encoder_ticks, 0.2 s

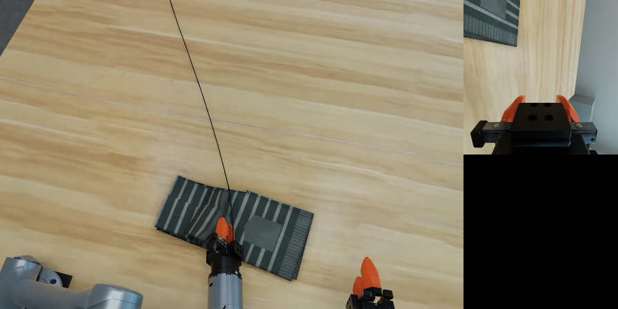R joints 107 93 -49 68 -55 26, 154 -222 184, 84 4 -53, 53 1 85, 45. L joints -90 139 -88 68 64 -65, 215 46 75, 89 20 -40, 21 60 77, 12. Camera 28 -7 918, 38 8 -92, 20 -98 0
3266,3102,1492,2826,1419,2348,45,1027,3625,1045,2827,2775,1313,12

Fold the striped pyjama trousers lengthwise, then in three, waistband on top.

3266,3102,1492,2826,1419,2348,46,1030,3613,1065,2776,2768,1328,0
